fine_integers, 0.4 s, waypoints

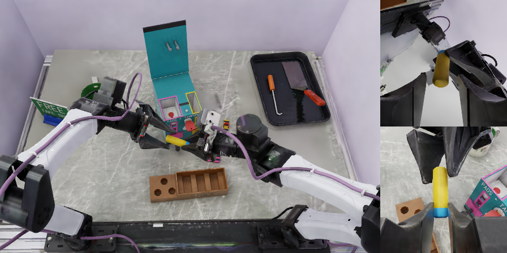R 206 6 224, 28 94 -21, 96 -27 9, 19. L 221 55 231, -4 -89 -45, 65 -37 66, 40. Camera -174 22 975, 50 -3 -87, -2 -100 3
20643,550,22412,-15599,-12755,-13467,1892,22073,5534,23057,19544,7012,-4804,4037

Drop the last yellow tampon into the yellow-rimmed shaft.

21032,39,22373,-15916,-12541,-13483,0,21718,9104,23774,20280,6515,-4479,4091
